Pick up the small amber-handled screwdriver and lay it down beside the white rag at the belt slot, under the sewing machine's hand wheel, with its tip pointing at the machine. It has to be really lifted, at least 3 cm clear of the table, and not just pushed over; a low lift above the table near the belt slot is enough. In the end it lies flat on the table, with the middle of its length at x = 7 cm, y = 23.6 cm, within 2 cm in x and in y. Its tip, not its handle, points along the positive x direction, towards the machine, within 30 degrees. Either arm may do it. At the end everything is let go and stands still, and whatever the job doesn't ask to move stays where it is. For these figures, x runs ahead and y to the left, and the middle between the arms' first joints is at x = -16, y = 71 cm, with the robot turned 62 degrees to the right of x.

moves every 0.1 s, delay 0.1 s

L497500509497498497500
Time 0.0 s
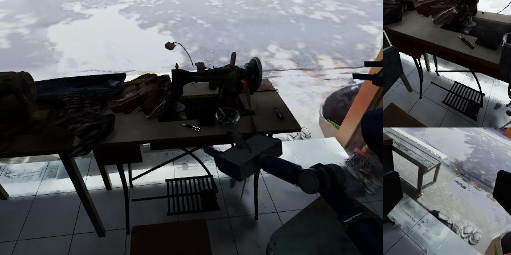C541 R683634504448536578573471562086e774617393 L517634390447537576582498557087e597619273

L494501516495495493500
L490499528492492489488
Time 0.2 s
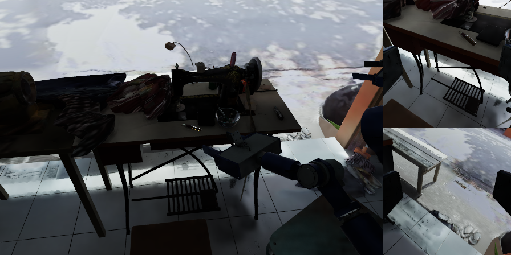C541 R683634504448536578573471562086e774617393 L516636393447542574581498559087e595623278

L488501536489490486488
L487501541487489485486
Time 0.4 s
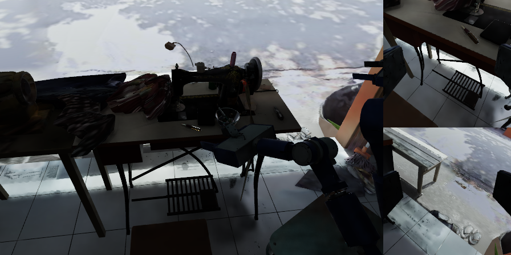C541 R683634504448536578573471562086e774617393 L514637399446552566576496565079e589629294

L487503543486488483489
L486501547488487483486
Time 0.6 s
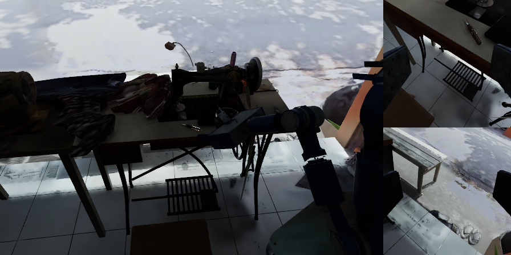C541 R683634504448536578573471562086e774617393 L511638408448565555570496571070e581632317

L487504544487487483489
L489507545487488483486
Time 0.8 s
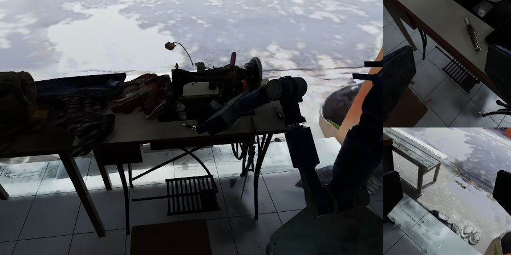C541 R683634504448536578573471562086e774617393 L508639417451576543562496578061e575627339

L489509546487488482488
L491511539489490484491
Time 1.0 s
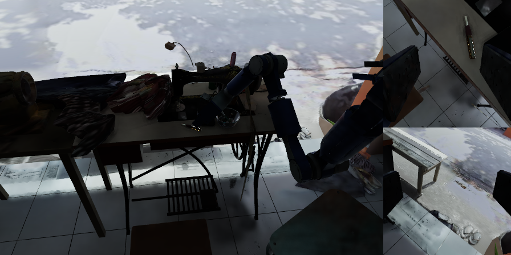C541 R683634504448536578573471562086e774617393 L505642426458586529553497585052e569619356

L493512534490491486495
L496511524493494490500
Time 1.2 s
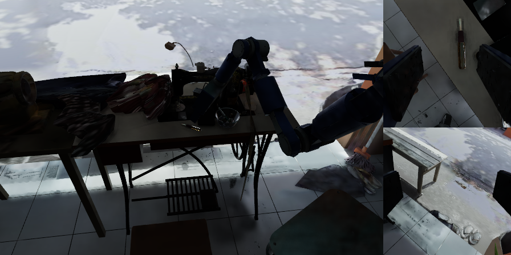C541 R683634504448536578573471562086e774617393 L502644434465592519546499589047e563609367

L498505516496497494500
L500503508498498497500
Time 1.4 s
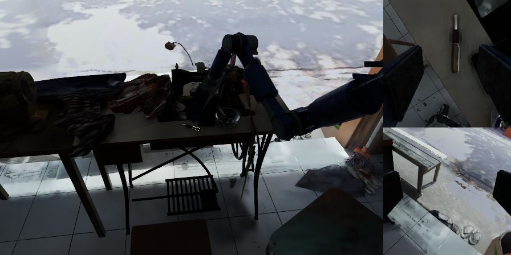C541 R683634504448536578573471562086e774617393 L502647438471595513543501590047e560602373

L501499503
L503501501
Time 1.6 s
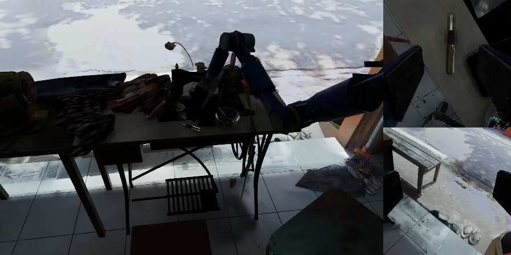C541 R683634504448536578573471562086e774617393 L502648439472595512542501591047e559599375

L504501500
L503501500
L503501501
L502500501
hold
L501509500499501495491
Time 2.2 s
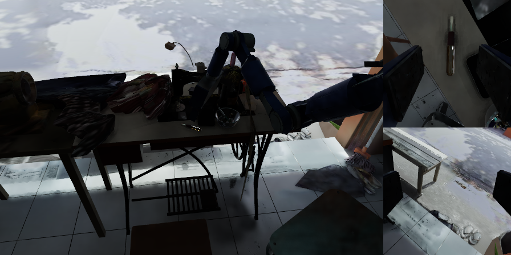C541 R683634504448536578573471562086e774617393 L501647439472595512542501591047e559599375

L502518500498501491491
L501524499497502488484
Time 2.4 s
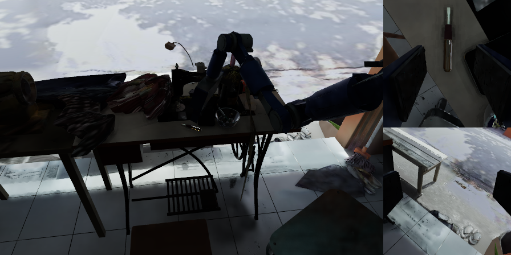C541 R683634504448536578573471562086e774617393 L503651439477597511542500591041e557598375

L501528499497503485486
L500523500497502487491
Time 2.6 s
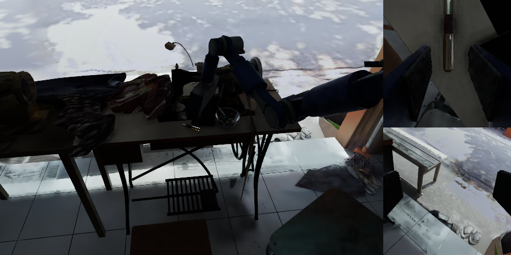C541 R683634504448536578573471562086e774617393 L503657439487599508544498590030e553595376

L500516501498501491494
L499509501500501496500
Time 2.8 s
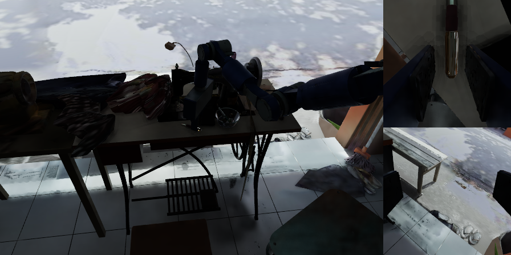C541 R683634504448536578573471562086e774617393 L503662439496600506545497589025e549590377

L499506500
L500503500
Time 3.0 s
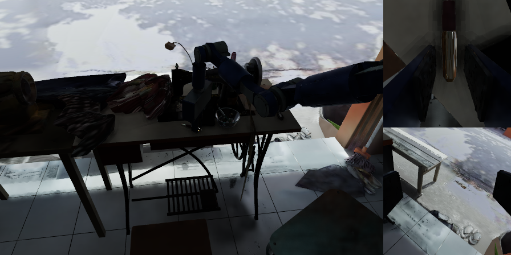C541 R683634504448536578573471562086e774617393 L503663439498600506545495589024e547588377

hold
hold
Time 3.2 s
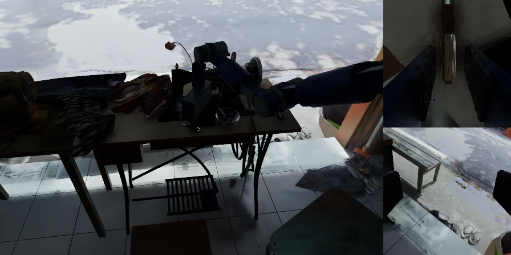C541 R683634504448536578573471562086e774617393 L503663439498600507545495589024e547588377

hold
L500500500500500500482
L500500500499500500482
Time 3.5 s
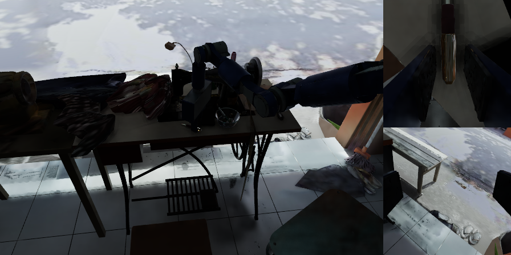C541 R683634504448536578573471562086e774617393 L503663439498600507545495589018e547588377

L500500500500500500495
L500500500500500500495
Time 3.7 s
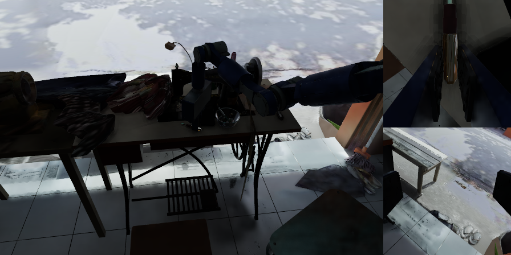C541 R683634504448536578573471562086e774617393 L503663440498600507546495589012e547587377

L501501500500500500495
L500492501
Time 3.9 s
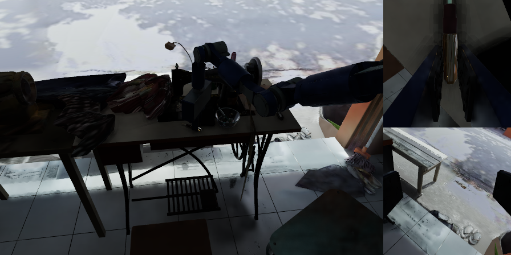C541 R683634504448536578573471562086e774617393 L503663440498600507546495589012e547588377

L500484500
L502474499
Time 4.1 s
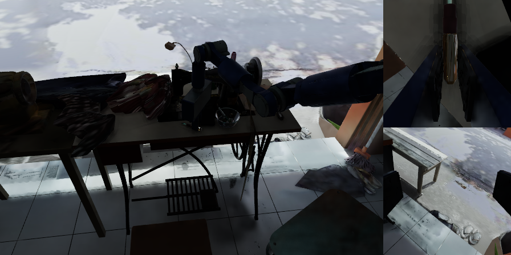C541 R683634504448536578573471562086e774617393 L503662439498600506545495589012e547588377

L504467498
L509474496
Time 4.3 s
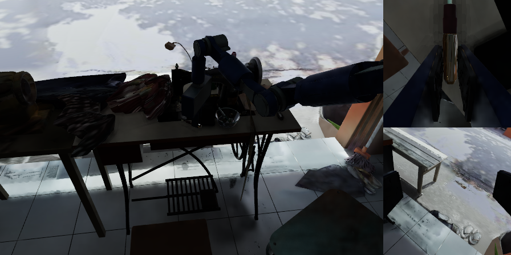C541 R683634504448536578573471562086e774617393 L503656438498600506545495589012e547587377

L514484494
L510494496
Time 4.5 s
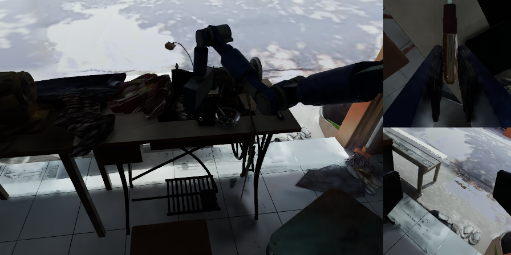C541 R683634504448536578573471562086e774617393 L505649438498600507545495589012e549588378

L503500498
hold
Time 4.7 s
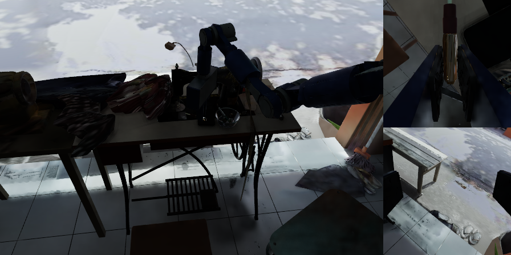C541 R683634504448536578573471562086e774617393 L507649437498600507545495589012e550589378

hold
L513497498498498500490
L526494496497496501490
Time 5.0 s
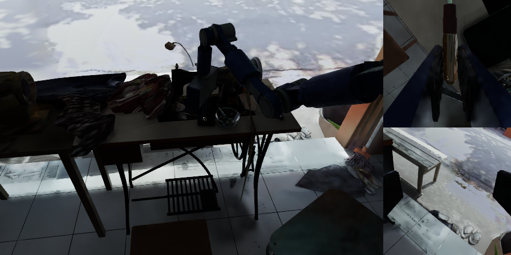C541 R683634504448536578573471562086e774617393 L507648437498600506545496589012e551590378

L542493497496494502490
L552493496495491502490
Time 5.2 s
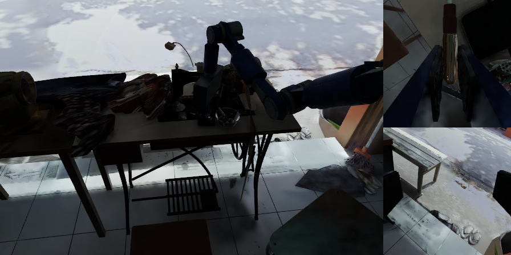C541 R683634504448536578573471562086e774617393 L514647436496600504541498591012e556591379

L560494499495491501490
L562496501495491501490
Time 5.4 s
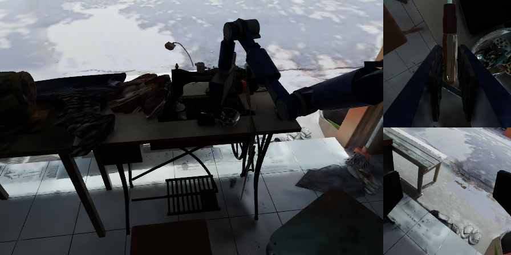C541 R683634504448536578573471562086e774617393 L525645436495600500534502594012e565593380

L564498504496491501490
L563500506497491501490
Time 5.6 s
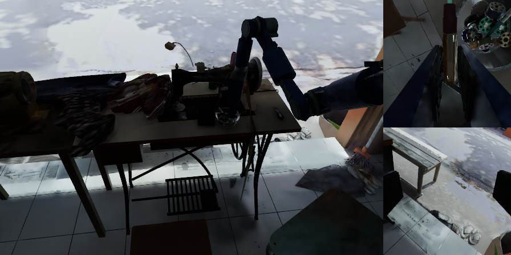C541 R683634504448536578573471562086e774617393 L538645436494600496527506596012e574594382

L563500507497491500490
L564500507498491500490
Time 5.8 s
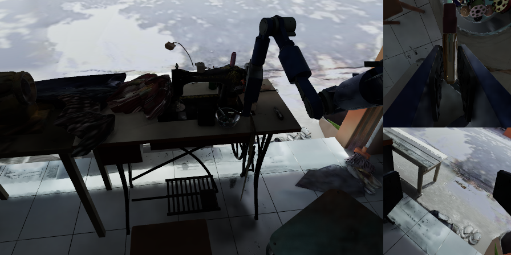C541 R683634504448536578573471562086e774617393 L552644438494600494520508598012e583593382

L560502513499491500490
L560504519500491500490
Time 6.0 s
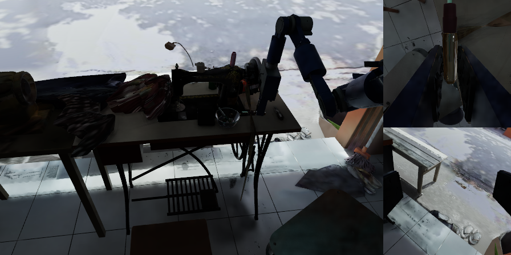C541 R683634504448536578573471562086e774617393 L565645439494599492513509599012e591591383

L550505532504491500490
L542508542508491499490
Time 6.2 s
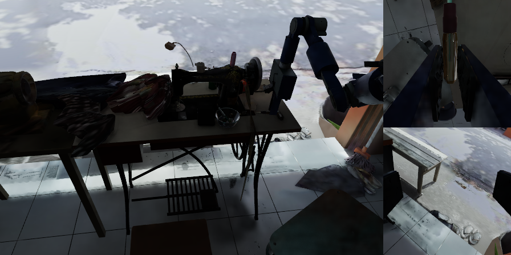C541 R683634504448536578573471562086e774617393 L578646444495600492506509599012e596587384

L531509553513491500490
L520511558516491501490
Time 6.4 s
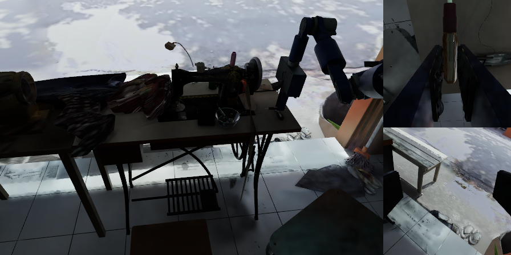C541 R683634504448536578573471562086e774617393 L586649454495600499498501600012e598583385

L512510553518492501490
L509510548518493502490
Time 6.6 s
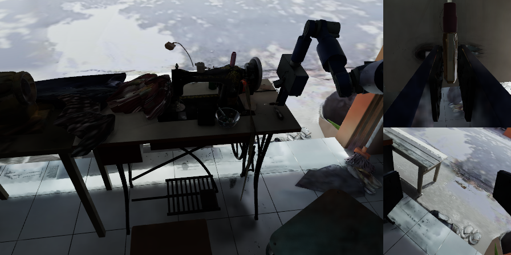C541 R683634504448536578573471562086e774617393 L589651467494599511492488599011e597580387

L507509535514494502490
L505506524510496501490
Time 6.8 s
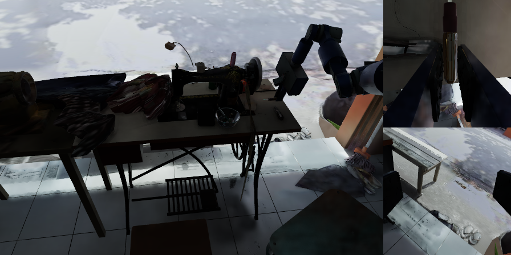C541 R683634504448536578573471562086e774617393 L590653476492597523487476596011e598581386

L502503511505498500490e497507498
L500501502e497505499
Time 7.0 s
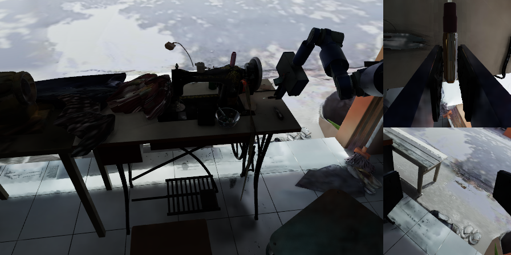C541 R683634504448536578573471562086e774617393 L592653480491595529485469594011e598582386

hold
hold
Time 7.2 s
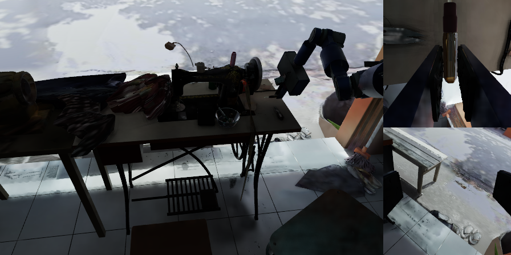C541 R683634504448536578573471562086e774617393 L592653481491595530485469594011e598583386

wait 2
L501506501500498500490
L502513502500496500490
